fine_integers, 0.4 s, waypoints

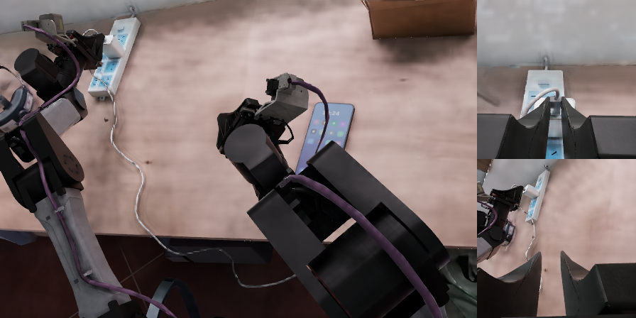R 377 145 138, 85 52 -8, 26 -54 -80, 19. L 636 559 109, 100 -2 1, -2 -100 0, 11. Camera 1 -191 716, 42 42 -81, 19 -91 -37
37668,14478,13760,-17725,3463,-12300,1934,63618,55879,10931,21993,-250,22247,1093

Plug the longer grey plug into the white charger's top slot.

41466,10528,12557,-21954,2280,-12875,1918,63713,55978,11792,21941,-318,22357,2376
